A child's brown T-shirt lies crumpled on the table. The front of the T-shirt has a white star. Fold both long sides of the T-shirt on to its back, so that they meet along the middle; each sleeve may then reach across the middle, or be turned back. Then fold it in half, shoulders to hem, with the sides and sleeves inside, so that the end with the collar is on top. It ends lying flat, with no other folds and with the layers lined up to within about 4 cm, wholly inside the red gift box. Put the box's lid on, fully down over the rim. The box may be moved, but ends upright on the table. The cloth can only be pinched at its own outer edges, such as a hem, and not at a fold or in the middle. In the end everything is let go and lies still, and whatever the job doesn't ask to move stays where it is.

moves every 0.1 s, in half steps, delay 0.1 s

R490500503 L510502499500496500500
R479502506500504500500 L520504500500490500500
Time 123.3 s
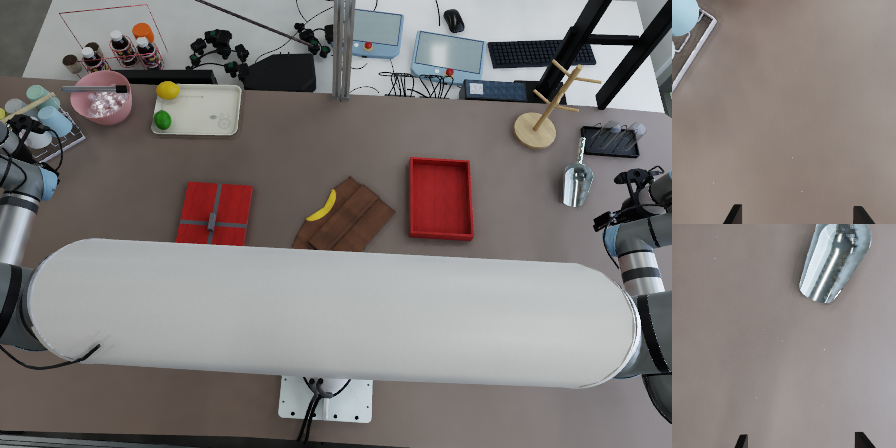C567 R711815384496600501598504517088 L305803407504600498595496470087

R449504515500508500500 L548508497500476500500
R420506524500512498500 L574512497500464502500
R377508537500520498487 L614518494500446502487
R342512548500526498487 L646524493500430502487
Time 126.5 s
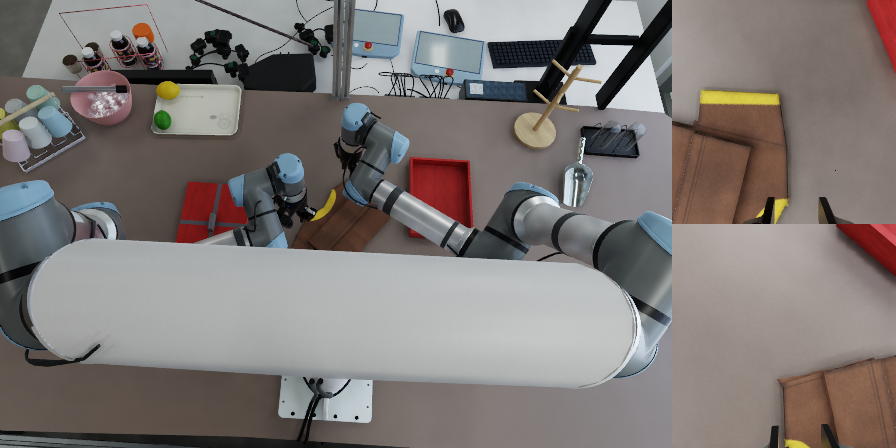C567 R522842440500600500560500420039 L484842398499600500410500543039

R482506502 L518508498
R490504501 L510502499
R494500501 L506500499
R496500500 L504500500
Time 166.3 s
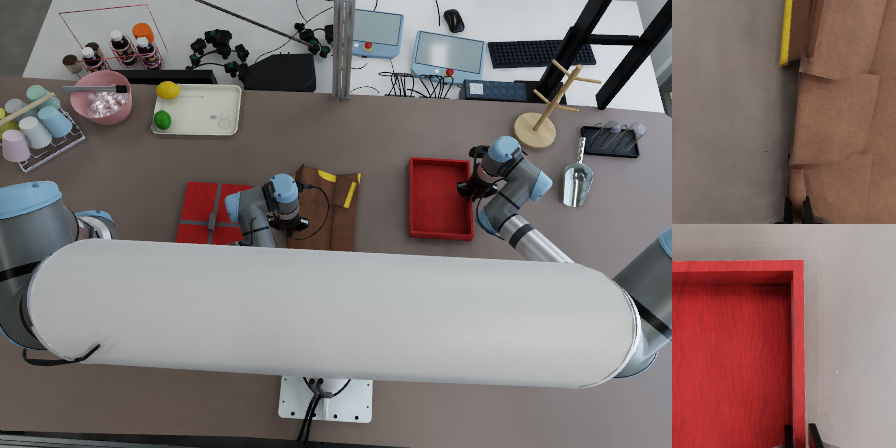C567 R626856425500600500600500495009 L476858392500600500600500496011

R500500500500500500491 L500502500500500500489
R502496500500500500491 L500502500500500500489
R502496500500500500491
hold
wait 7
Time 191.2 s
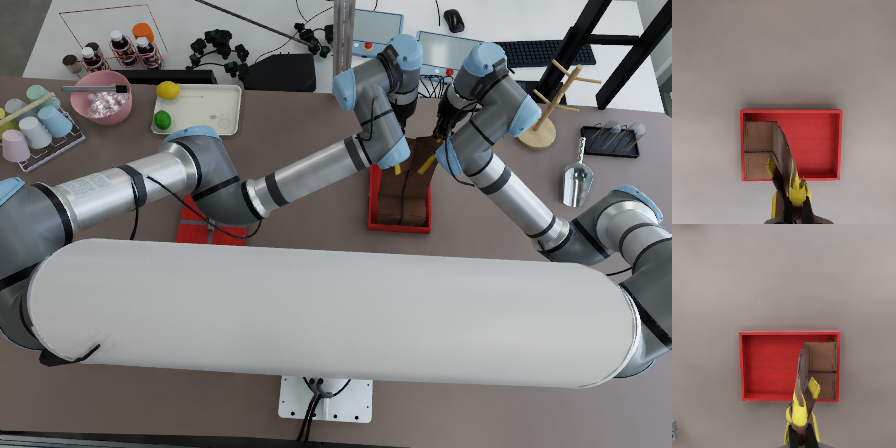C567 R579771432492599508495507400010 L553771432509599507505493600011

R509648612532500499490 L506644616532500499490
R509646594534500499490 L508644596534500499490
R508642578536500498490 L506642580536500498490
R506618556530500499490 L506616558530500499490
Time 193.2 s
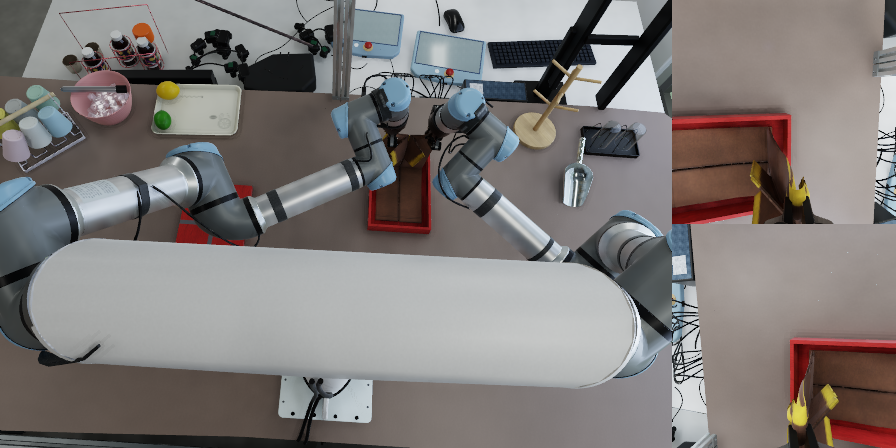C567 R581800449492595531495531405010 L554800451510595530505469595011

hold
hold
hold
hold
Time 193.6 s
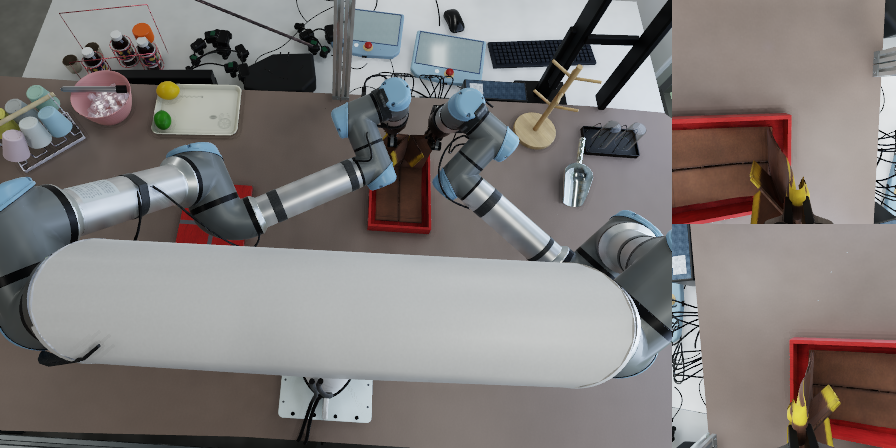C567 R581800449492595531495531405010 L554800451510595530505469595011

hold
hold
hold
hold
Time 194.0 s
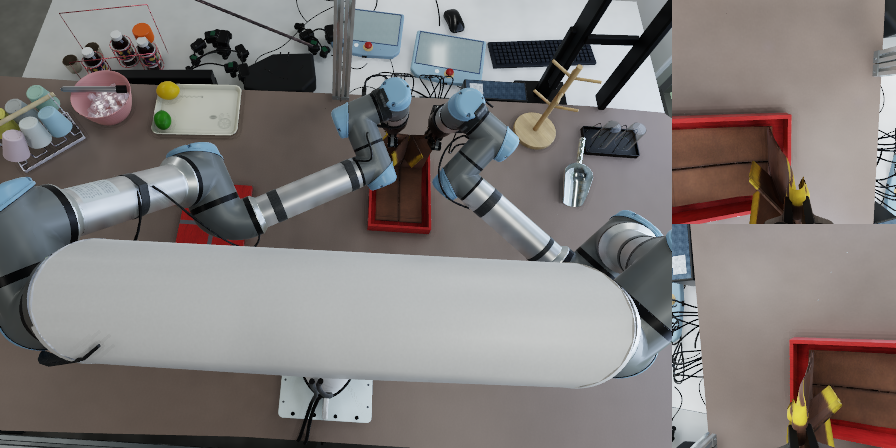C567 R581800449492595531495531405010 L554800451510595530505469595011

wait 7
R499506492 L499506492
R498514484 L498514484502500500490
R496532460504500500490 L496534458504500500490
R494552436506500499490 L493556434508498501490
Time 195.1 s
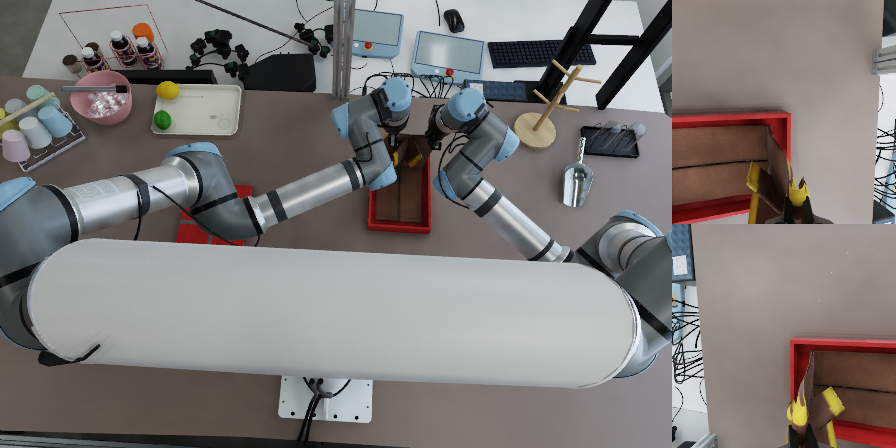C567 R581800449492595532495531405010 L554800450511595531505469595011

R493572410510502499490 L491576410510498501490
R493586390514502499490 L491590390514498501490
R491594376518502498490 L490600378516498500490
R493598368520502500490 L489604370520498500490
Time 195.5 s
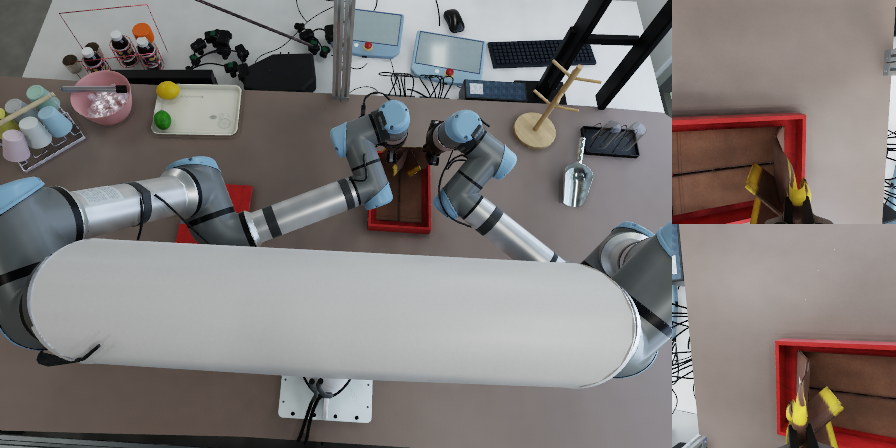C567 R580809438493593536495536407010 L554808439511593535505464593011

R493602370522502500490 L489608372522498498490
R493606374524500500490 L489610374524498498490
R492610384524502500490 L491614386524498498490
R493612394526502499490 L491616394526498497490
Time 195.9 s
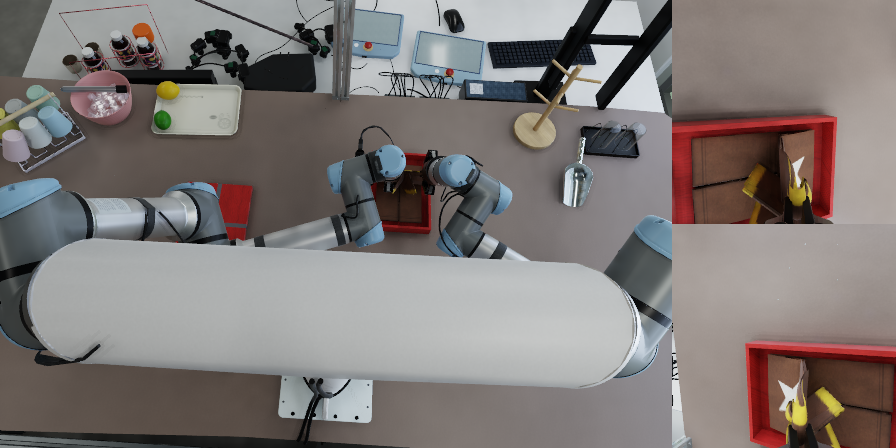C567 R579821423494589545494544411010 L553821424511589544504455589010

R495614408524502502490 L493618410524498498490
R494614420524502502490 L492618420524498498490
R497608434520502502490 L494612436522498498490
R499602446518502500490 L493608446518498498490
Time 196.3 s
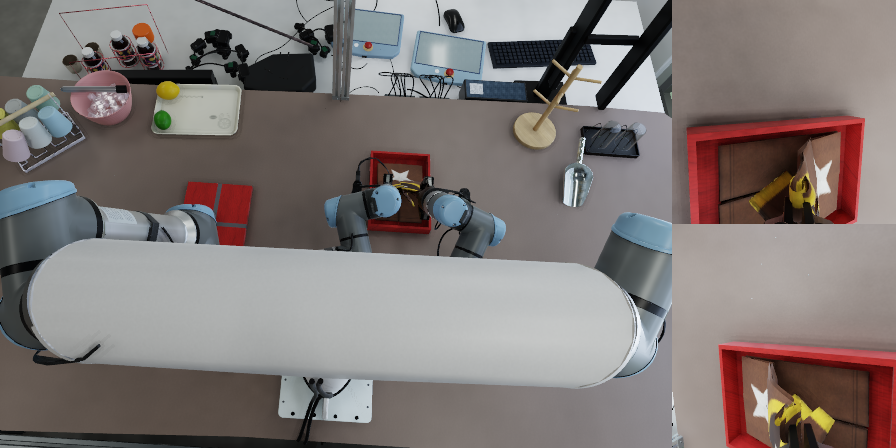C567 R578835413494584554493554416010 L553834414512584553502446584010

R500582460514502501491 L492588461514498499490
R501566470510500501491 L493570471510498499490
R500544480506500499514 L494548481506498499514
R501528486504500500513 L495532488504498500511
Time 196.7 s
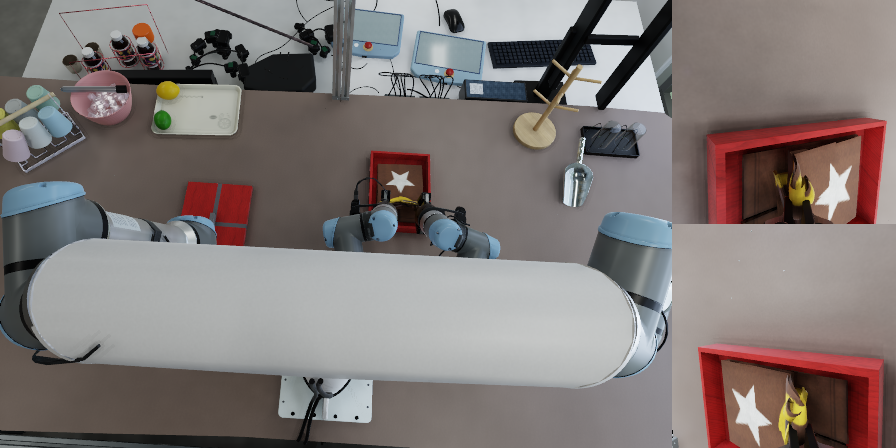C567 R578844409494581559493558419010 L552844410512581558501442581010

R501516490502500500513 L495520492502498500511
R501510494500500500513 L496514496500500502511
R502506496500500500508 L496510496500500502510
R502506496 L496510496
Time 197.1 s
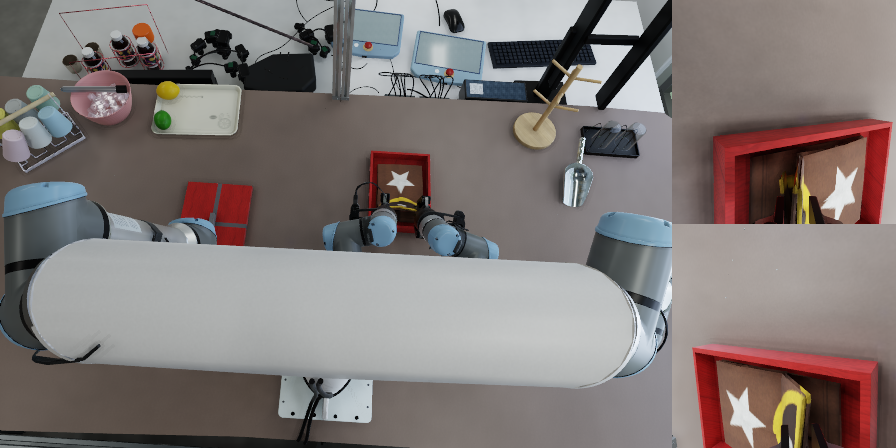C567 R578845408494580559493559420023 L552845409512580559501441581021

R502504496 L496508498
R502504498 L496506498
L496504500
hold
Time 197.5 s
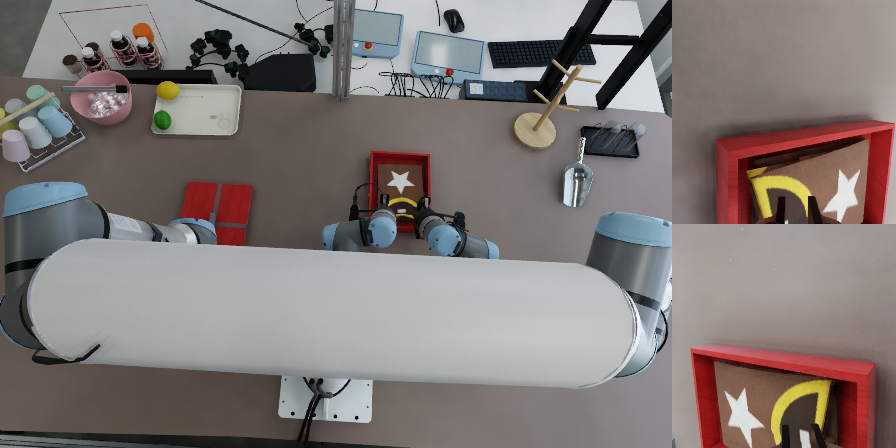C567 R578846408494580559493559420022 L552846409512580559501441581021

hold
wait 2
R500490502 L500490502
R500484502 L500482502
R507464505 L499462506
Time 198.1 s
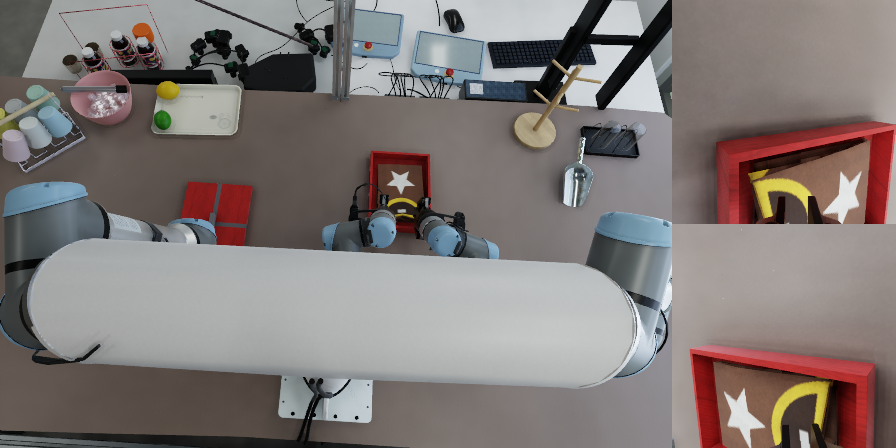C567 R578846407494580559493559420022 L551846409511580558502441581021

R513446509498496498500 L497444510500504500500
R537426510493486495505 L496426517496516504505
R559412510489476491505 L494414521493528511505
R599408506480458484509 L496418522488550519508
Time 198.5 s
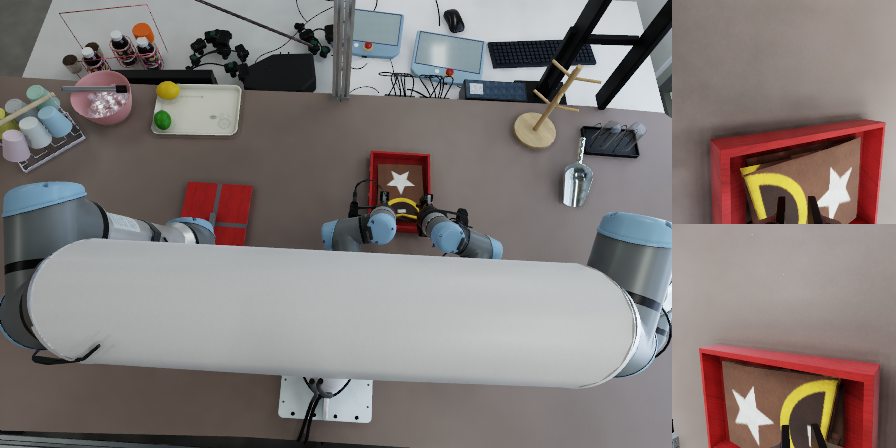C567 R581839408493581558496558418022 L551840410513581557505442581021

R631408501474442479509 L498424522483568526508
R666416493465424471509 L500436522477588534509
R690422487459412468507 L502446520474600539506
R707426483454402464509 L504452520472610541508
